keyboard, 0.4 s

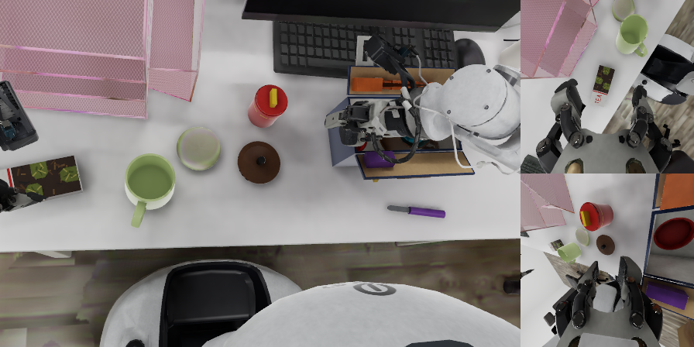R 303 699 249, -48 87 14, 87 49 -5, 35. L -169 659 141, 49 82 31, 54 0 -84, 88. Camera 851, 23 95 22, 97 -24 0

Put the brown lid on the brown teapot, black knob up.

R> a32 f19 s15 i6 q13 l7 z8
